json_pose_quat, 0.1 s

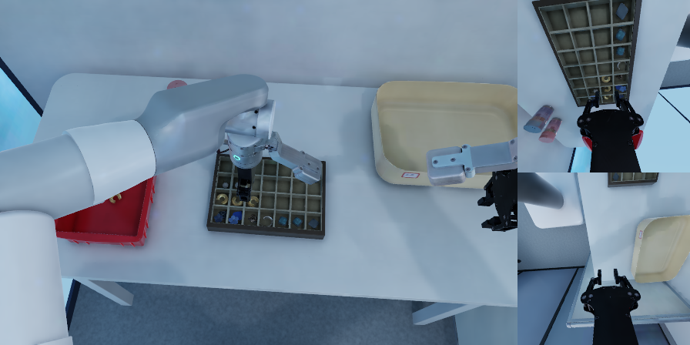R 383 -294 269, 0 -1 -100, 100 2 0, 29. L 473 90 89, 0 0 -100, -100 8 0, 34. Camera 122 37 862, 45 4 -89, 9 -100 0
{"right": {"position": [0.383, -0.294, 0.269], "rotation": [0.001, 0.701, 0.713, -0.003], "gripper": 0.029}, "left": {"position": [0.473, 0.090, 0.089], "rotation": [0.000, 0.679, -0.734, -0.003], "gripper": 0.034}}

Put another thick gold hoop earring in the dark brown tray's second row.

{"right": {"position": [0.383, -0.294, 0.268], "gripper": 0.030}, "left": {"position": [0.472, 0.092, 0.090], "rotation": [0.001, 0.681, -0.733, -0.002]}}
